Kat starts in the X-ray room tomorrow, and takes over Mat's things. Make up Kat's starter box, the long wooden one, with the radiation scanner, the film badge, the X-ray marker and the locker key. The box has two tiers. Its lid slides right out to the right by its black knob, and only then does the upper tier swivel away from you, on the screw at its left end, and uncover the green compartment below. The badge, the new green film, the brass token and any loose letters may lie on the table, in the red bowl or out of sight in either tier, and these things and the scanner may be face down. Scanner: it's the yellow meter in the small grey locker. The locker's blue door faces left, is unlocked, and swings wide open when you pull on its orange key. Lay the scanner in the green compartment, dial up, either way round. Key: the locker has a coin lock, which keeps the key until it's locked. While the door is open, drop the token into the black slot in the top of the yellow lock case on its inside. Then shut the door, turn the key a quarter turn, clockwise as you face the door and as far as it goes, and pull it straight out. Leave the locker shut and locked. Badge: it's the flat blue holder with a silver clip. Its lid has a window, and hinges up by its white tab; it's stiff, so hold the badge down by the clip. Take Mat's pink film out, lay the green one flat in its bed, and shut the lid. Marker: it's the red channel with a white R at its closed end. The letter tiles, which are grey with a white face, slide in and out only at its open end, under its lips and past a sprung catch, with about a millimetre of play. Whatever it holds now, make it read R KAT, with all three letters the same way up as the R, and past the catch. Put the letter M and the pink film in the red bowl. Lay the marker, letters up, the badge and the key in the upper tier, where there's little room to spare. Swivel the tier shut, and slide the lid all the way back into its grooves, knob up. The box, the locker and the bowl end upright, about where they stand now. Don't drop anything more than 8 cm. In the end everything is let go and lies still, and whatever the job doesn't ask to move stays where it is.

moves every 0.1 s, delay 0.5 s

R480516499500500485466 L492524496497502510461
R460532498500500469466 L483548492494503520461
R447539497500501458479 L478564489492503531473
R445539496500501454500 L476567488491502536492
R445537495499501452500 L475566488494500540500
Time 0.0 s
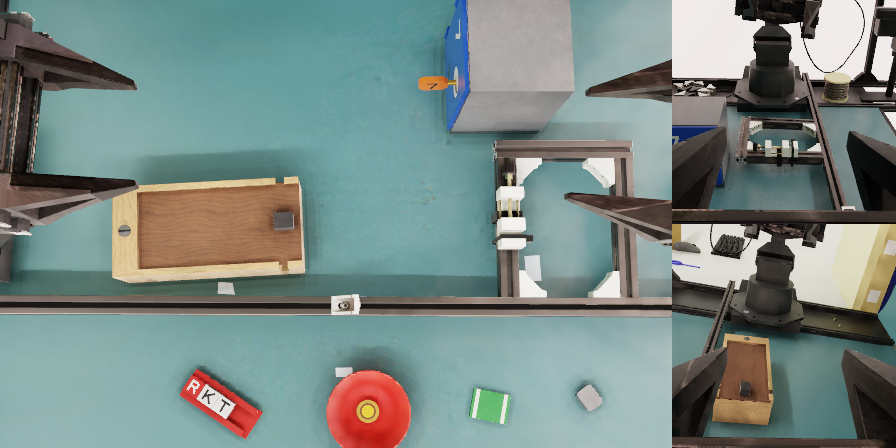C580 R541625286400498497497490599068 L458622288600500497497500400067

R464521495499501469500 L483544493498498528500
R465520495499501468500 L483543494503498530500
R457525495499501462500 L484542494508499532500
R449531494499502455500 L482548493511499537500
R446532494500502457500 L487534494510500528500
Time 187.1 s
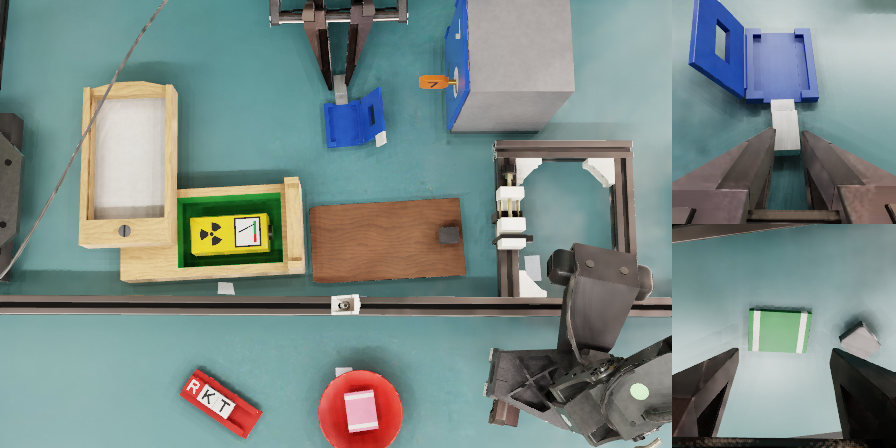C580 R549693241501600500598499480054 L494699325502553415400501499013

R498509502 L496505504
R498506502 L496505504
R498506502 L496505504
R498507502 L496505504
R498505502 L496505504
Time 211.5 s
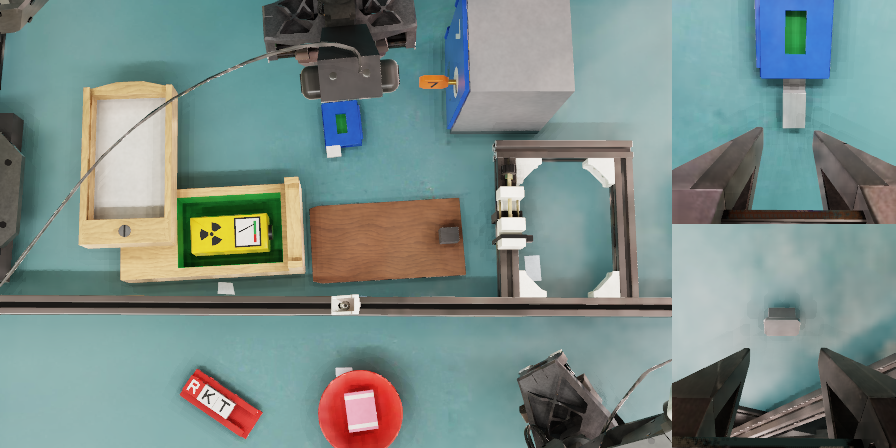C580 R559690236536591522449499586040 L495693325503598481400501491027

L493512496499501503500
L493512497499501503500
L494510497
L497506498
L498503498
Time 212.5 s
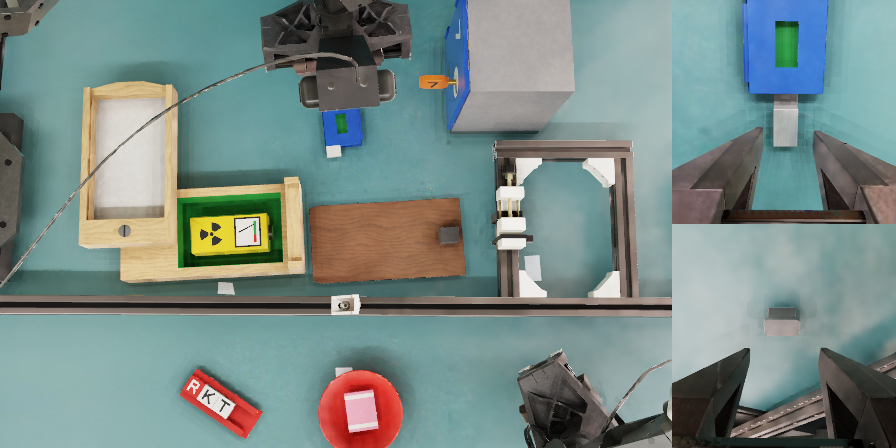C580 R559690236536591522449499586040 L494696324501598479400499491027

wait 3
L500502500
L501504500
L500507499
L500508498
L499505499
hold
L500501499500500500472
L500500499500499500472
L500500499499499500485
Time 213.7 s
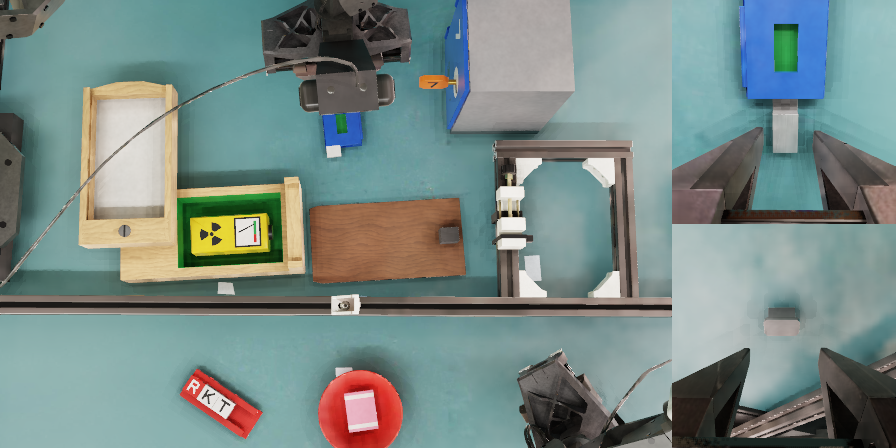C580 R559690236536591522449499586040 L494699324501598480400499491027

L499500499499499500488
L500500499500500500487
L500499501500500500488
hold
hold
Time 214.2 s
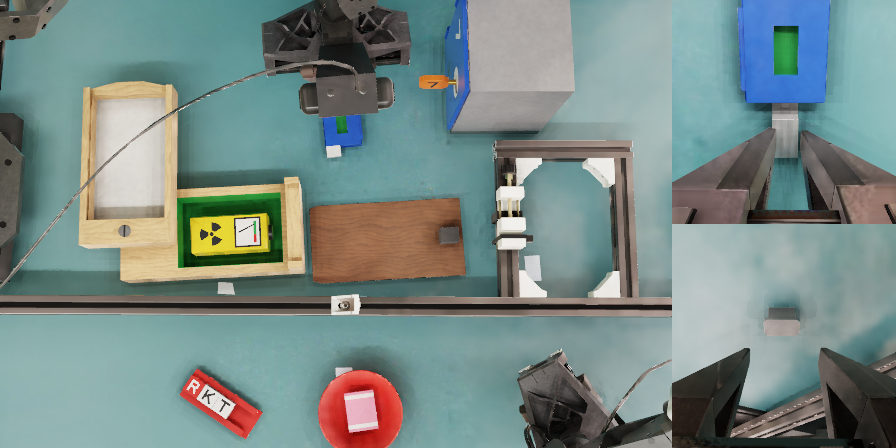C580 R559690236536591522449499586040 L494699324501598479400499491013

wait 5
L500495500
L500491500
L494480498
L491468497501500500490
L474455493501501500490
L460450488501501501490
L447456485501501501490
L441464483501502502490
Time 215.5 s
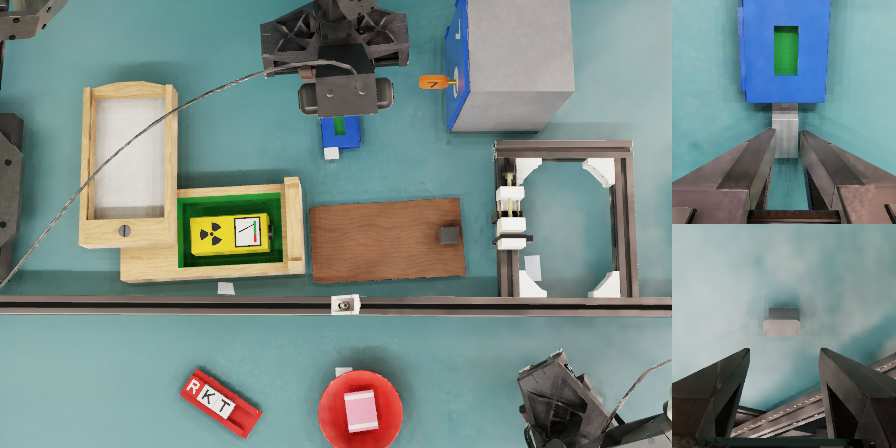C580 R559690236536591522449499586040 L492698323499598478400497492013

L436475482501502502490
L434483482501502503490
L432492482501502503490
L432497483501502503490
L436505483500501503490
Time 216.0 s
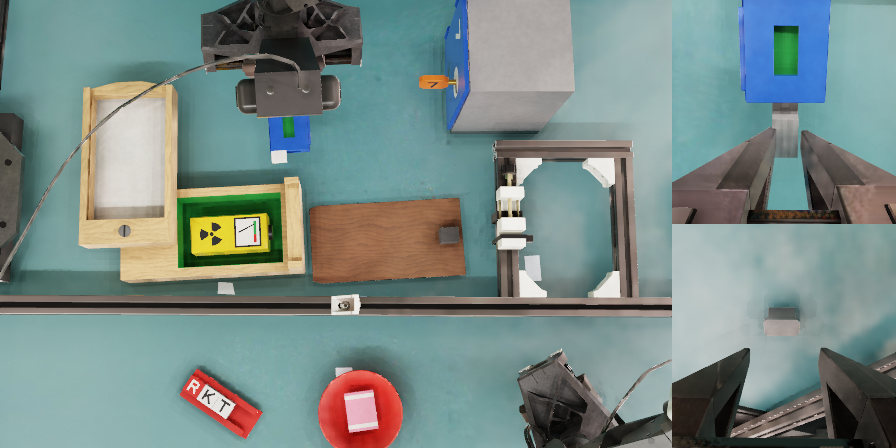C580 R559690236536591522449499586040 L475682316495597478400493494013

L442511485500501503490
L457513490
L471512494
L486508498
L493505501
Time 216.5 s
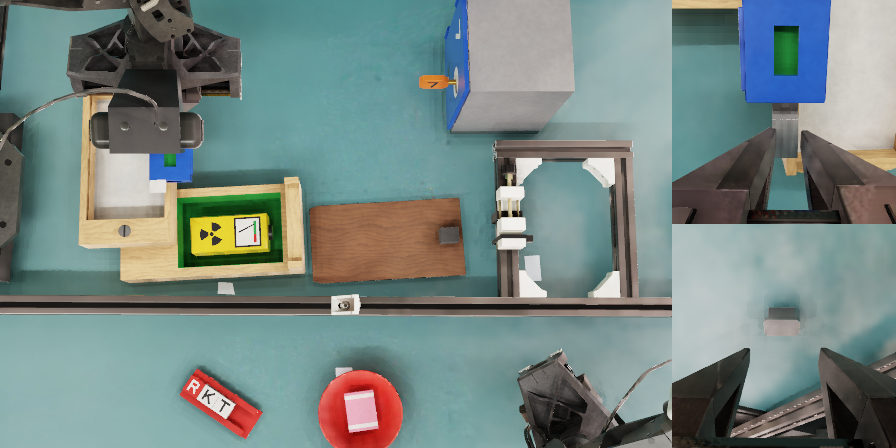C580 R559690236536591522449499586040 L446678307489597478401489497013

L497503502
L498502503
L499502502
L498502503
L498502501
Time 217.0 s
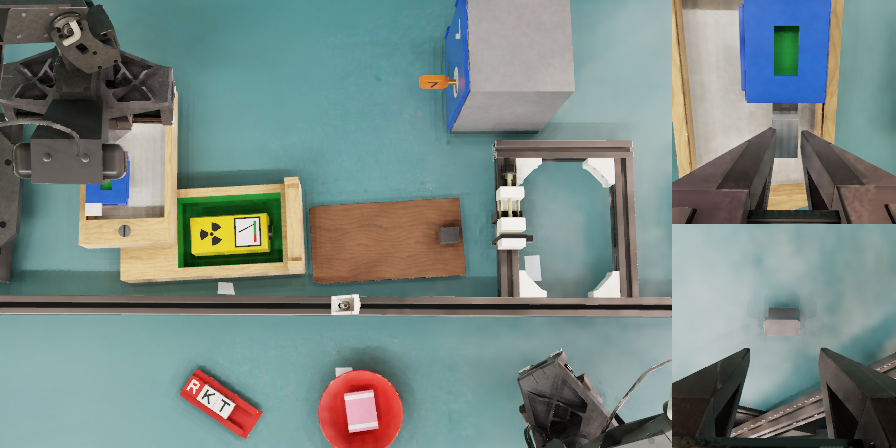C580 R559690236536591522449499586040 L434681303488597479401487498013

L499502501
hold
hold
hold
hold
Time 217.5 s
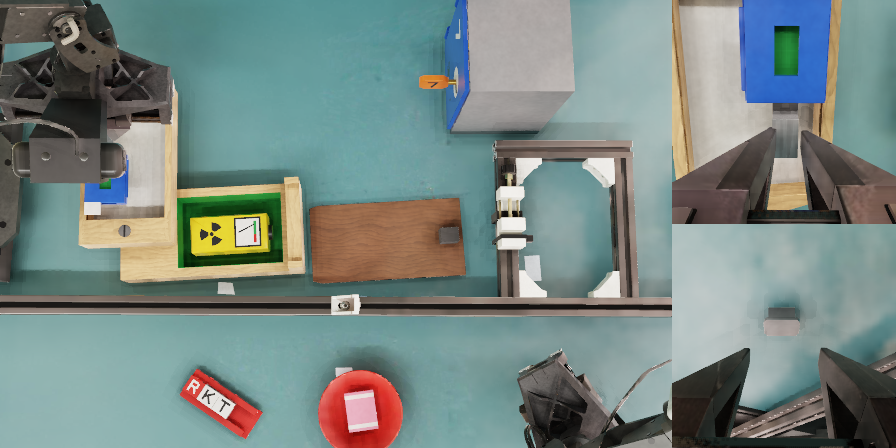C580 R559690236536591522449499586040 L434681304488597479401487498013

hold
L501504501
L502508502500500501490
L501511502
L500511501
L500509500
L498508500
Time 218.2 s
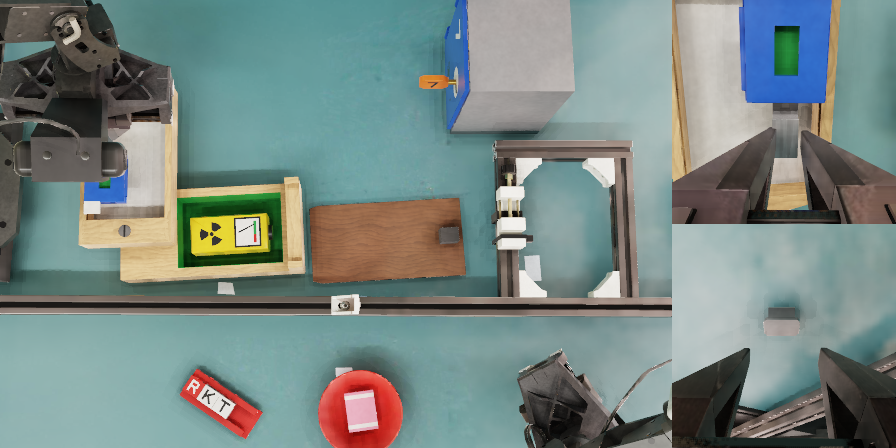C580 R559690236536591522449499586040 L434682304488597479401487498013

L497508499
L496506499
L498506499
L499506499
L499504499
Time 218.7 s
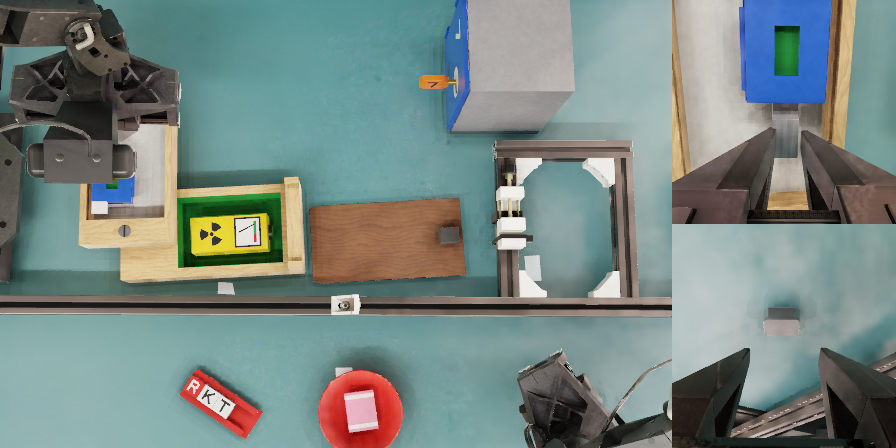C580 R559690236536591522449499586040 L434686304487597479401486498013

L499502499
hold
hold
hold
hold
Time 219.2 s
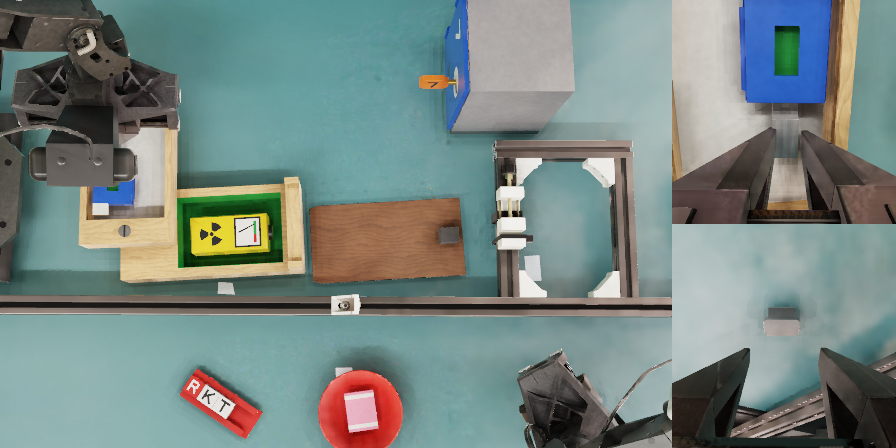C580 R559690236536591522449499586040 L433689305487597479401486498013

hold
hold
L500500500500500500514
hold
hold
L500500499500499500492
L500500500500500500491
L501500500500500500494
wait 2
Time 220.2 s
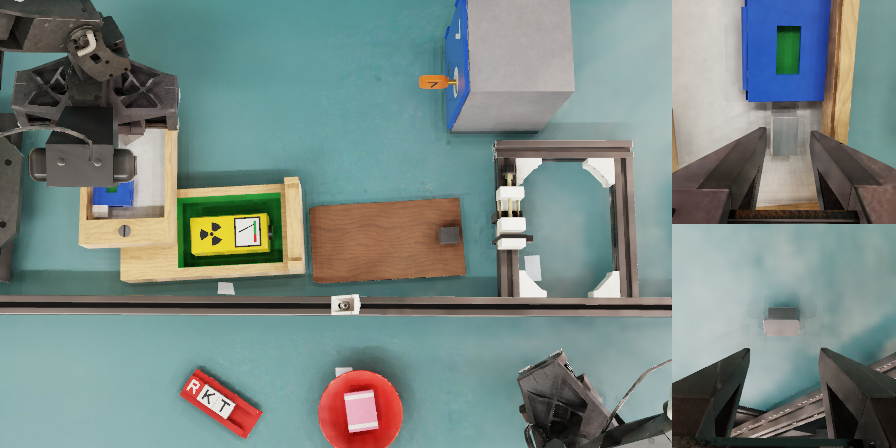C580 R559690236536591522449499586040 L433689304487597479401486498025

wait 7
R501509500500495500500 L502492502
R502517501500491500500 L502485503
R505523503500493500500 L511477505497495499500
R508523504500495500500 L519474506494490498500
R508519504 L534473505485476497500
R506515503 L545473503476465497500
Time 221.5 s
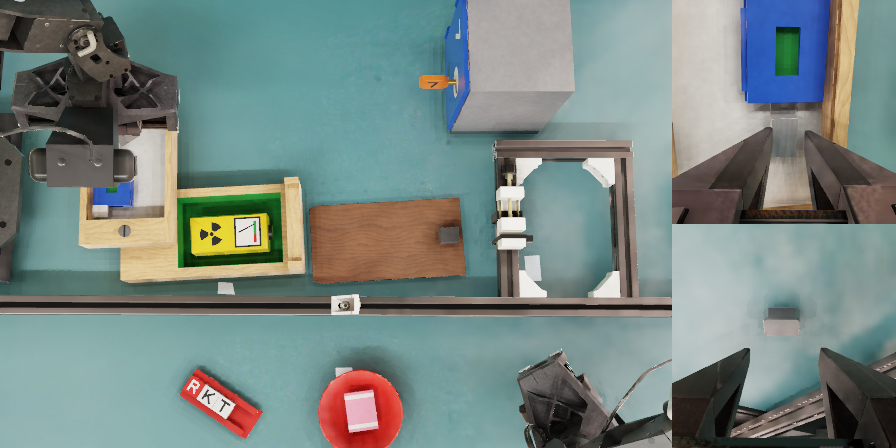C580 R558690236536591523448499585040 L433689304486597478401485498017

R504509502 L549474503471458497500
R503505501 L548475503469457497500
R503503501 L547476503468457497518
R502503501 L546476504468457496518
R502503501 L545475504468457496511
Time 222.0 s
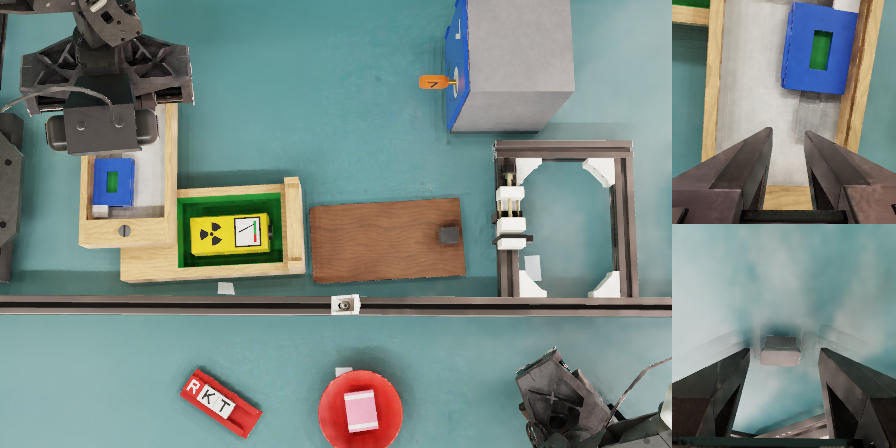C580 R560697237533591524443499582040 L443679305495592460404484477017

R501503500 L545475505467457496500
R502502500 L545475504465458496500
R502502500 L545476504465459496500
L545476504468463496500
L544476504470466496500
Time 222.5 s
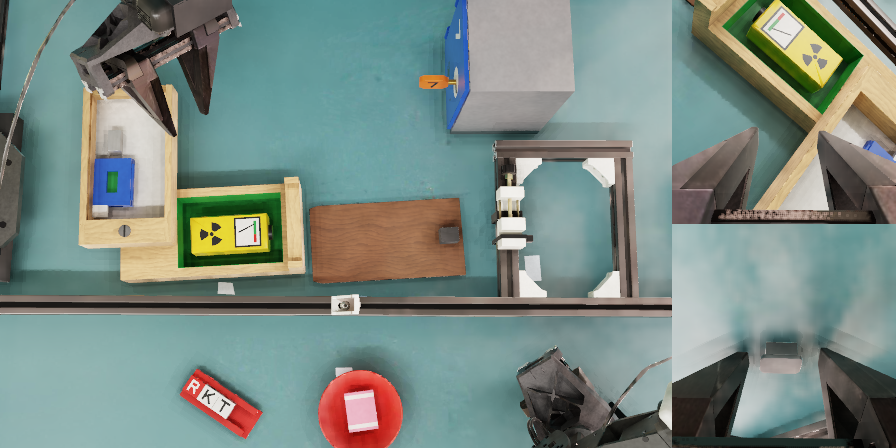C580 R561698237533591524443499582040 L462670306534564431435464433034

L534481501479476496500
L524486499486485497500
L512492499493492498500
L504496500497497499500
L500498498
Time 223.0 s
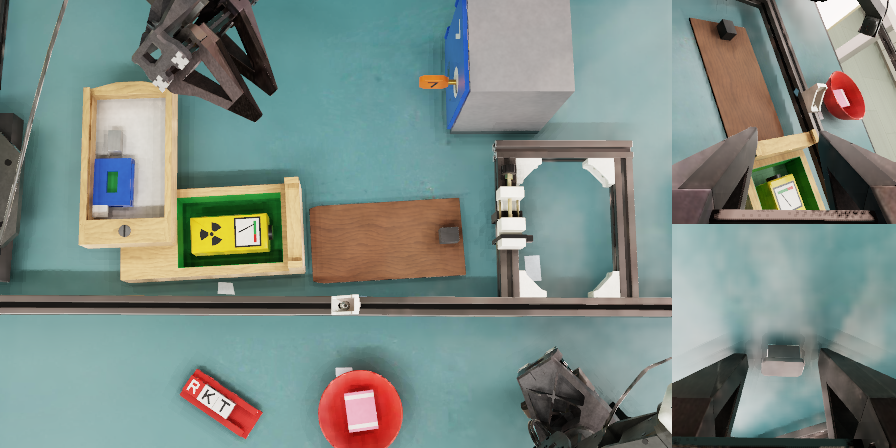C580 R561699237534591525442499581040 L480661308573532440472433431034

L499498498
L499498499
L499498498
L499498498
L500498498
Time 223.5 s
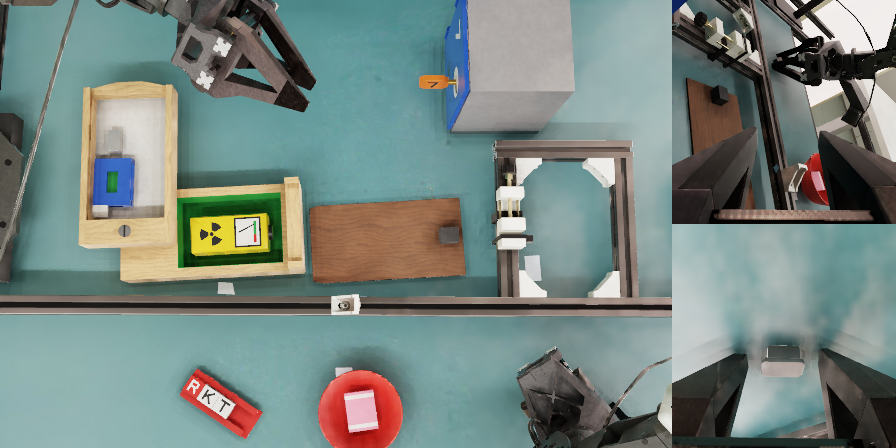C580 R561699237534591525442499581040 L489657309584521450483423438034

L500498498
L500497499
L500498500
L500498499
L500498500
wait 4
R500500501
R502501501
R502501502500501499461
R501500501500500500460
R500500501500500500475
R501500501500500500479
R500500501500500500479
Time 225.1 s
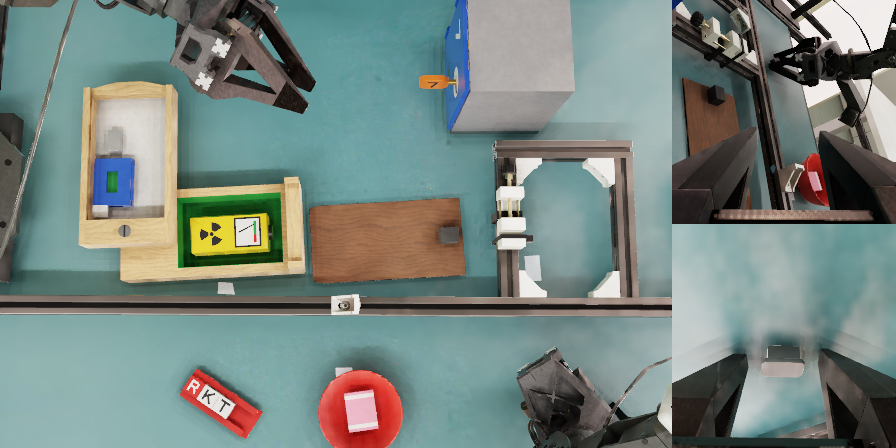C580 R561699238534591525442499581040 L488657308584520450482423439034

R500500501500500500479
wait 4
R500495500
R500490500
R492485508504502503490
R483478516508504507490
R466473530516508516490
R452469540522512524490
R446466546527513532490
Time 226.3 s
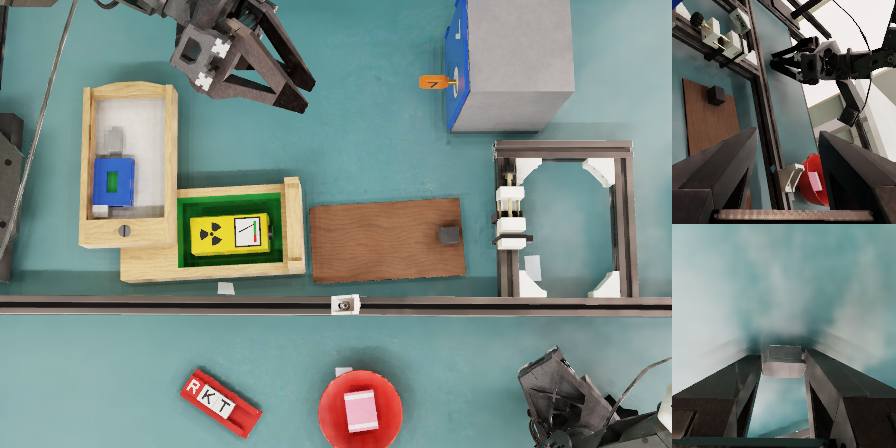C580 R562699238535590525442499582022 L488657308584520450482423439034

R444465548528513536490
R444464548528511541490
R443463548527510545490
R444463549524507547490
R446463551522504548490
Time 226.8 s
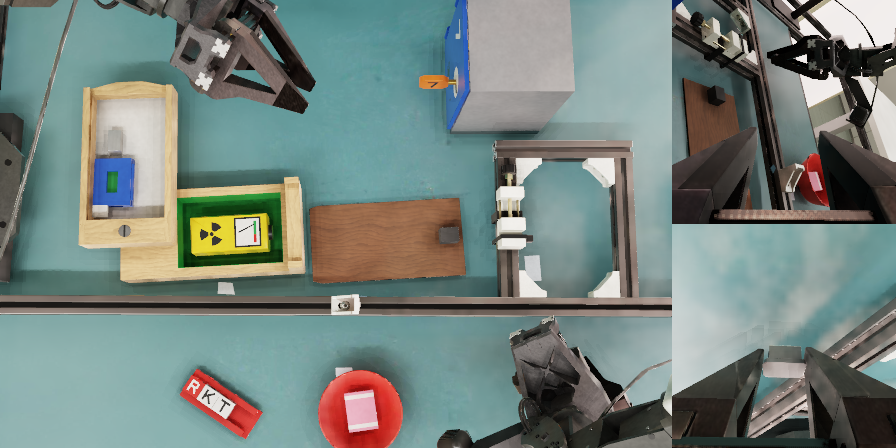C580 R550690252519586547457465583022 L488657308584520450482423439034

R446464551518500548490
R447464550516496547490
R447464549512492543490
R447464549510490540490
R451466546507489534490
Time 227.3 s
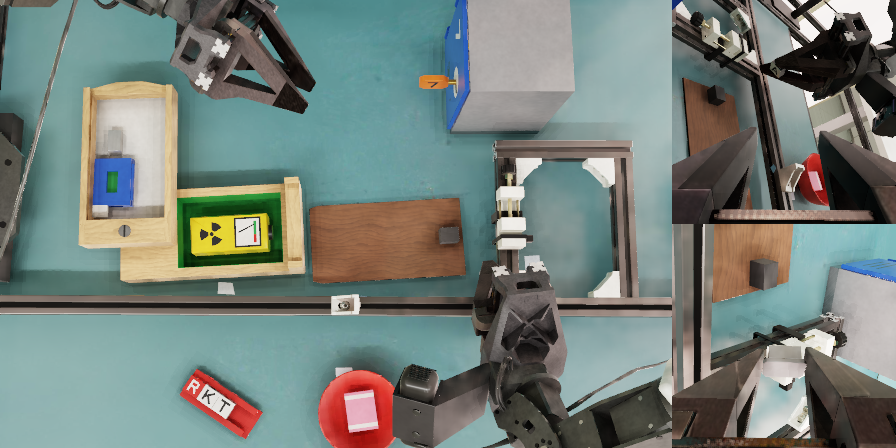C580 R528678273479560577508422563022 L488657308584520450482423439034

R455468543505489528490
R466476531503491519490
R476483520502493512490
R487490509501496507490
R493493502501498504490
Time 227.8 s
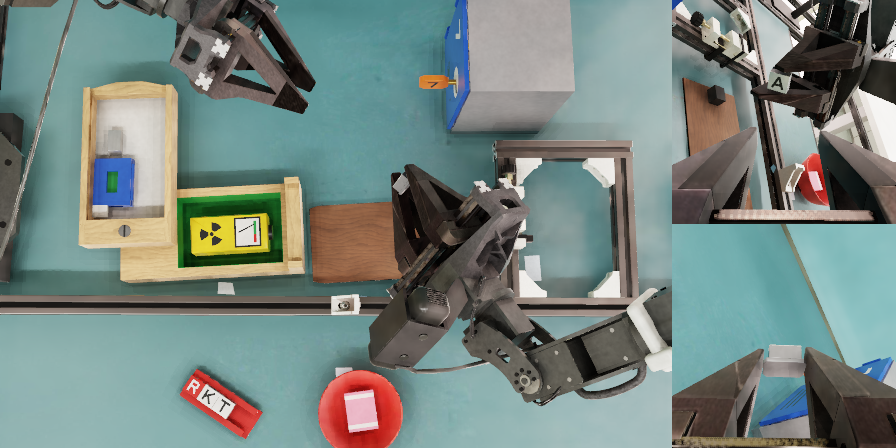C580 R506665294445522580551432553022 L488657308584520450482423439034

R497497501
R497497500
R498498500
R498497500
R498497501
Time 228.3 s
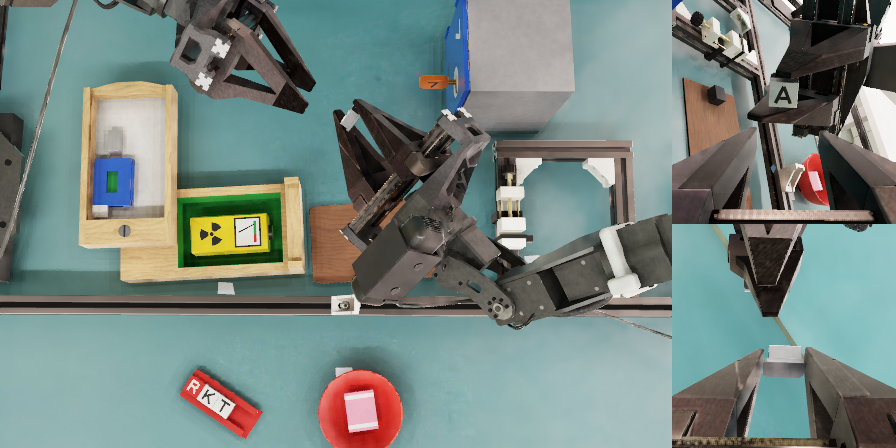C580 R497659302435511576556440556022 L488657308584520450482423439034

R499497501
R499499501
R499498501
R499498500
hold
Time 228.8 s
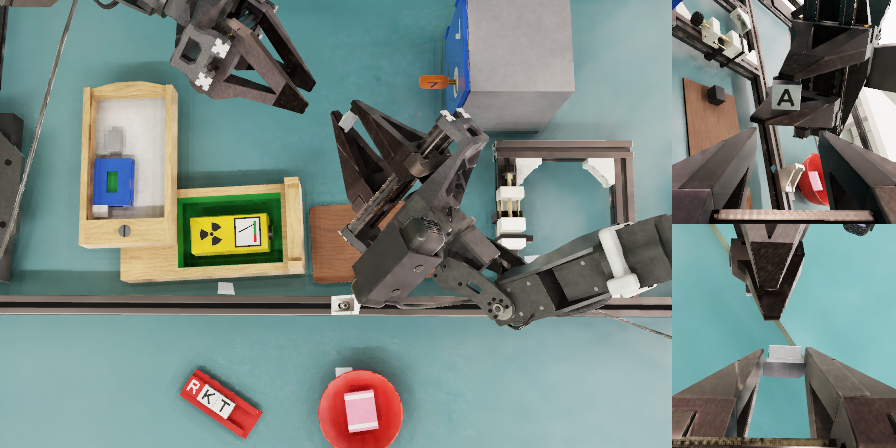C580 R497659302435510575556440557022 L488657308584520450482423439034

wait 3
L507500496501500498500
L512501492502500497500
L513502492502501497500
L513503493
L512503496
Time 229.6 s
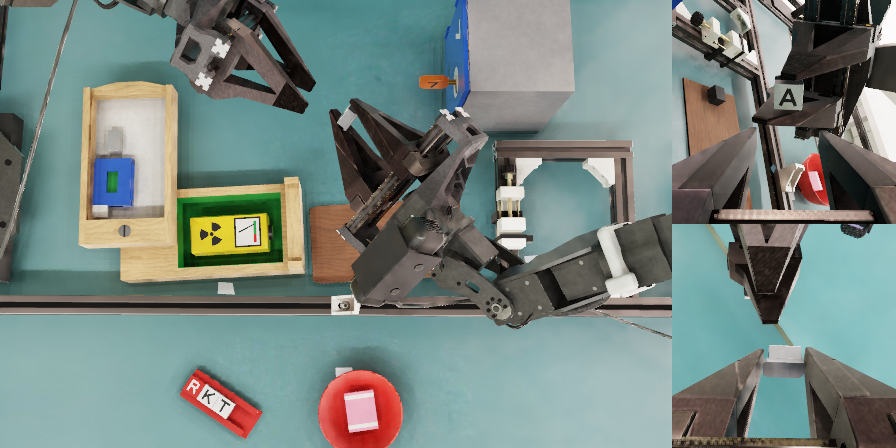C580 R497658302435509575557440556022 L488657308584520450482423439034

L512502497
L510503496
L508502498
L508503497
L509503497
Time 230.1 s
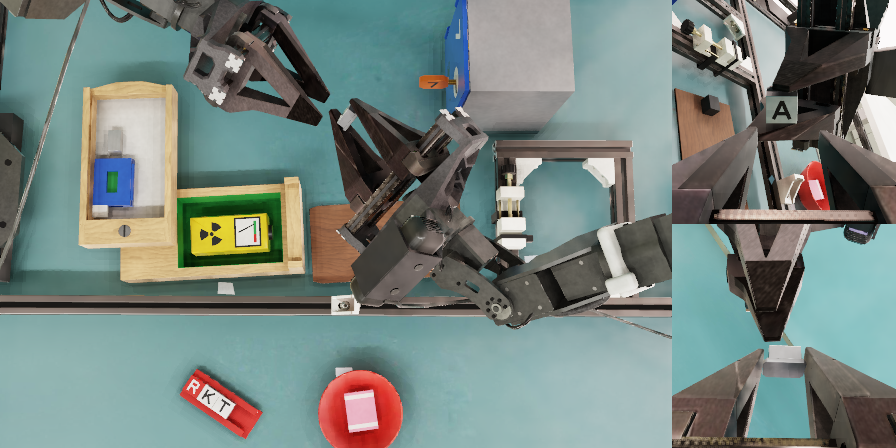C580 R497658302435509576557440556022 L493657305584519450480425438034

L508502497
L506501498
L504501500
L503501501
L502501501
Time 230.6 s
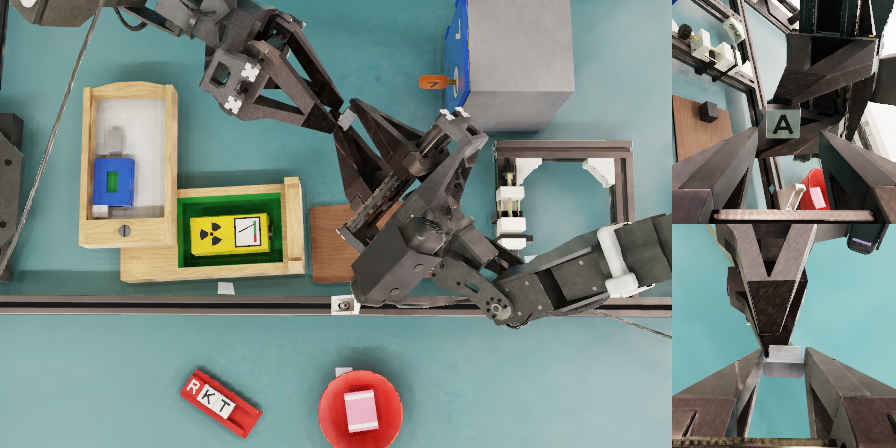C580 R497658302435509576557440556022 L496658303584519450480425438034

L502501501
hold
hold
hold
hold
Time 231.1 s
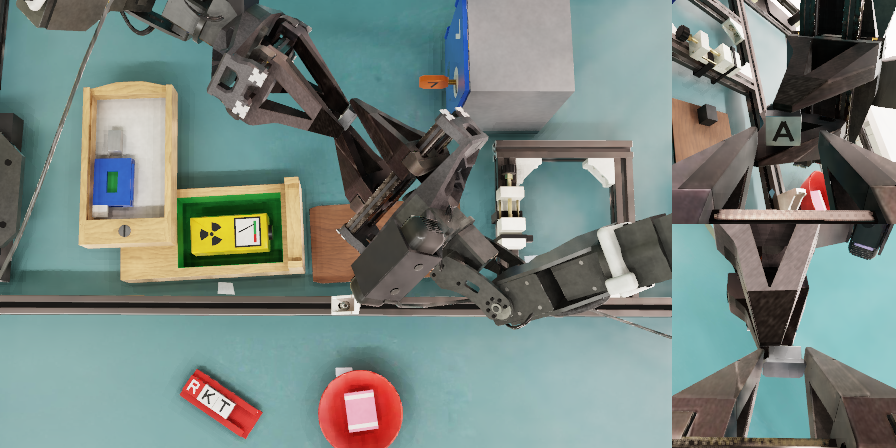C580 R497658302435509576557441556022 L496658303584519450480425438034

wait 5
L500500499500500500466
L500500500500500500466
L500500499500500500479
L500500499500500500483
L500500500500500500483
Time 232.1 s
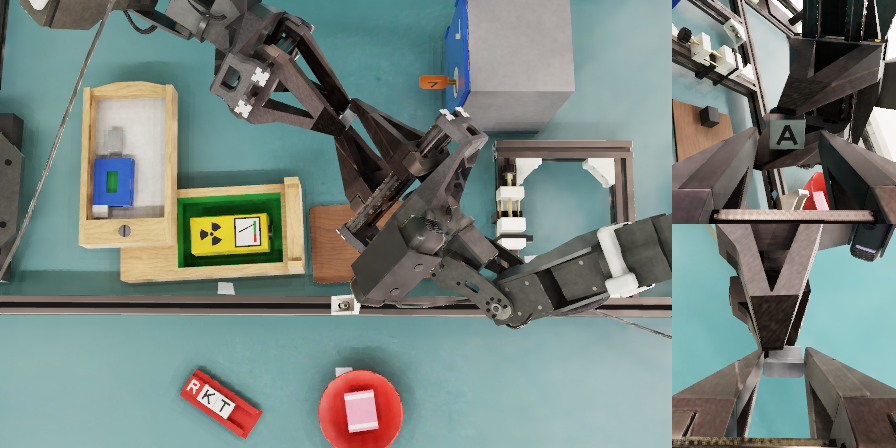C580 R497658302435509576557441556022 L497658303584519450479425437034

L500500500500499500483
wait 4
R499500499500499500518
R500500500500499500518
R500499500500499500515
hold
L498501500
L498501500
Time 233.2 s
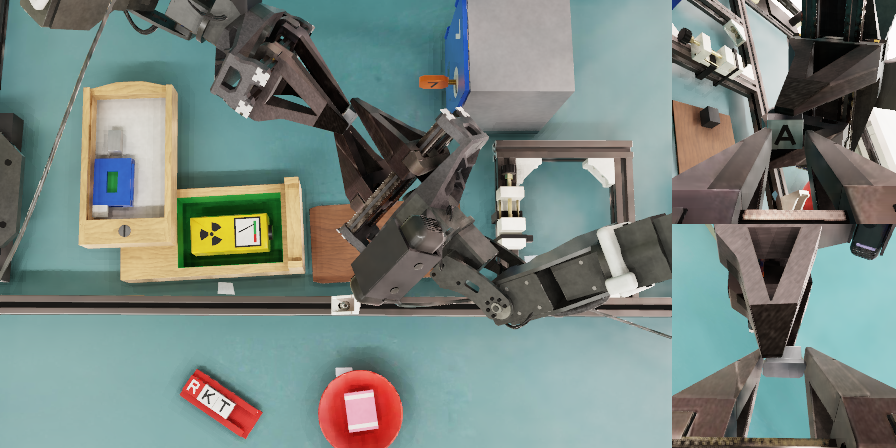C580 R497659303435509576557441556024 L497658303585519450479425437018

hold
R506498494
R511498488
R513497484
R508497485
R507497488
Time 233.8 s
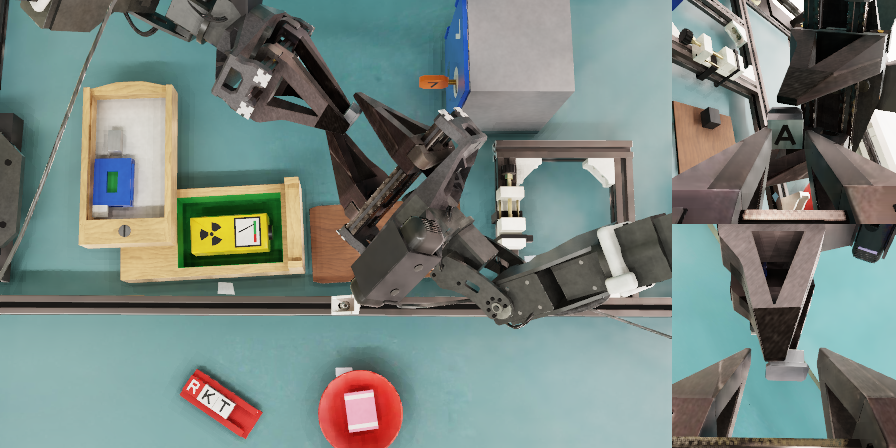C580 R497659302435509575557440557038 L497658303585519450480425437018

R507497490
R508497489
R507497489
R507498490
R506498490
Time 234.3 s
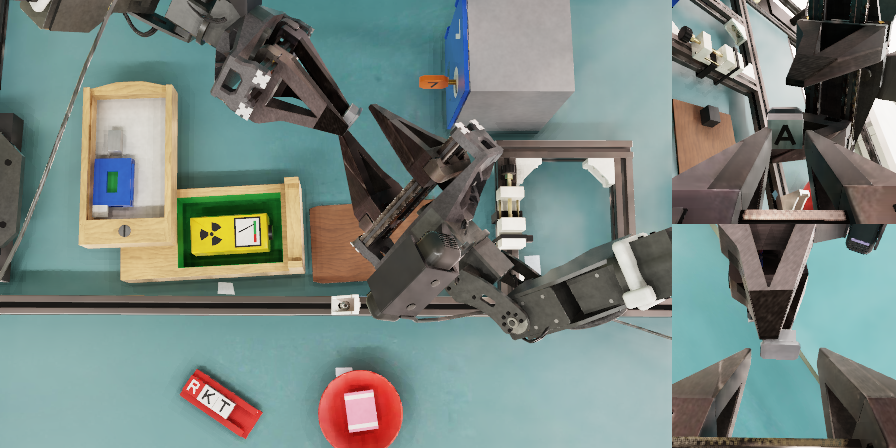C580 R500658299435510576557440556038 L497659303585519450480425437018

R506497491
R504498492
R503498495
R501499496
R501499497
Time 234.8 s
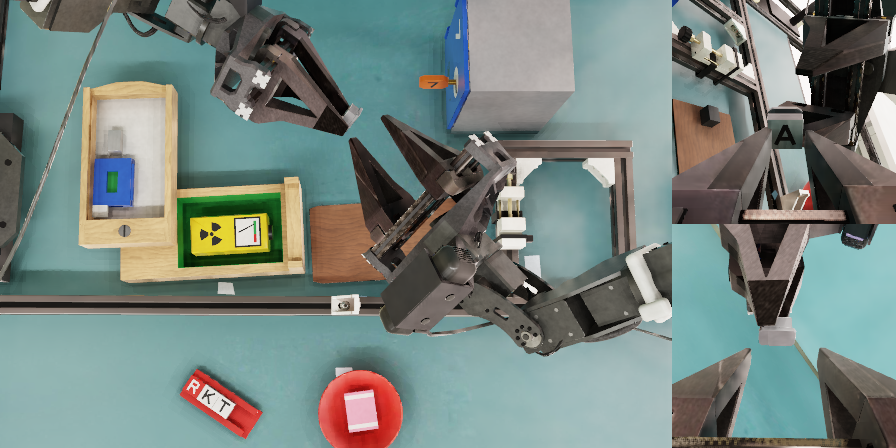C580 R503658296435510576557440556038 L497659303585519450480425437018

R501499496
R501499497
R501499497
R500499497
hold
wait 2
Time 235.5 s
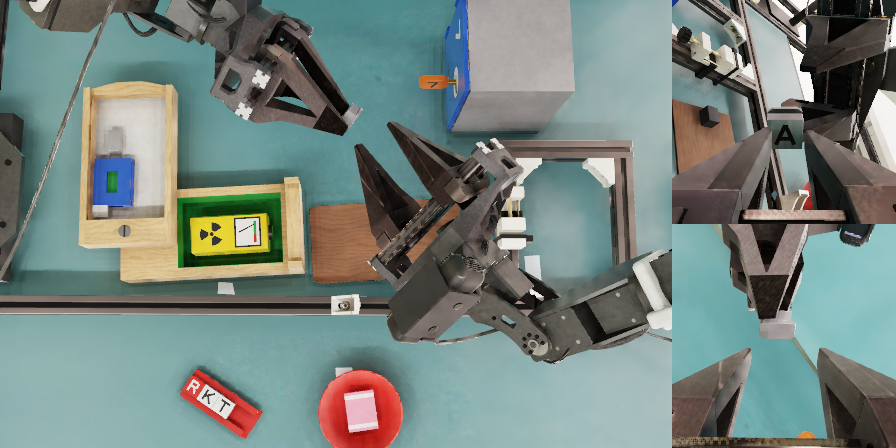C580 R504658295435510576557440557038 L497658303585519450479425437018

R522499498497513489500 L501513501493509517490
R545498498494526477500 L502526501485519534490
R554495493486530470500 L504533506488519547490
R554497492479529466500 L502535506493518552490
R550497493471522466500 L502533506504510554490
R548499493465517467500 L503533503511505554490
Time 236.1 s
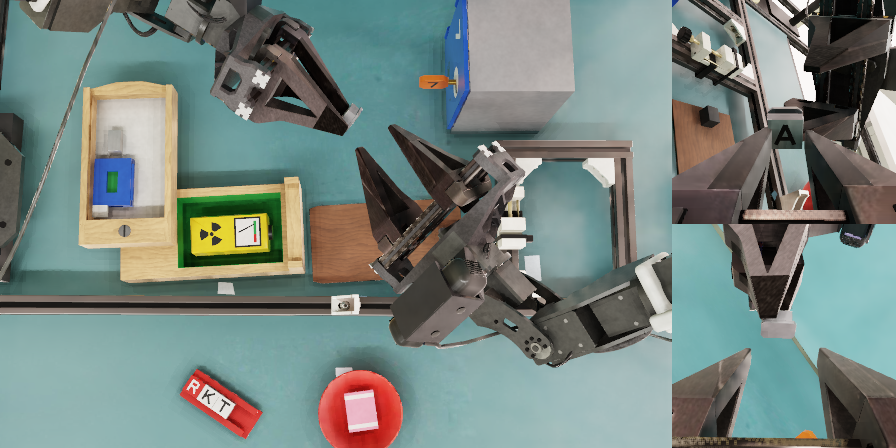C580 R507658295439513579557438554038 L497659302581522446482421441018

R545498494459509472500 L504531502521496550490
R544497494455503476500 L505531503528490547490
R543497493453495484500 L506530505535482537490
R544498492452489490500 L507530506540477530490
R543499492456485497500 L510530508541473517490
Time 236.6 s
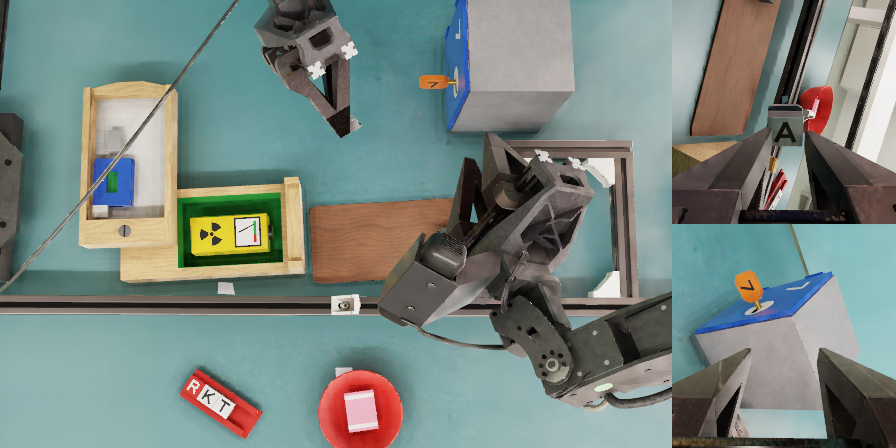C580 R530657292489557581537426556038 L497673305534563431543424452018

R541500492461485502500 L511530508541473508490
R530501493472489503500 L510524507532481500490
R519502495482493503500 L505521505522488498490
R507504496491497501500 L502514503512495498490
R500504497496499501500 L501508504506499499490
